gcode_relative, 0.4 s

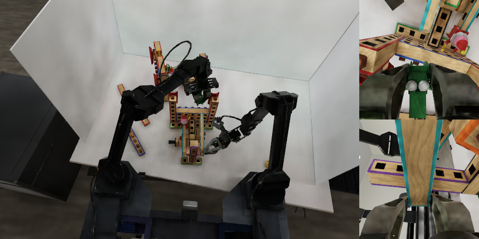R 149 -57 128, -53 84 -5, 13 2 -99, 31. L 372 -30 189, -13 -6 -99, -35 94 -1, 26. Camera -197 31 996, 50 3 -87, 7 -100 1

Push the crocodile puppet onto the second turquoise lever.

T1 G91 G1 X0.0 Y0.0 Z0.0 A0.0 B0.0 C0.0 S0.0
T2 G91 G1 X-5.1 Y-0.2 Z-7.8 A-0.3 B-0.3 C-0.5 S0.0
